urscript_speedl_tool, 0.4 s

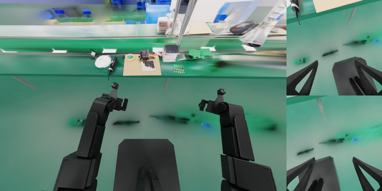R 411 537 225, 11 88 45, 97 1 -26, 99. L -152 500 252, 15 82 55, 97 0 -26, 99. Base. Camera 632, 0 87 50, 100 0 0

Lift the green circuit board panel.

speedl(in_tool([0.000, 0.000, 0.000, 0.00, 0.00, 0.00]), a=5) # right
rq_move(2) # right
speedl(in_tool([0.000, 0.000, 0.000, 0.00, 0.00, 0.00]), a=5) # left
rq_move(3) # left
set_base([0.050, 0.009, 0.000])
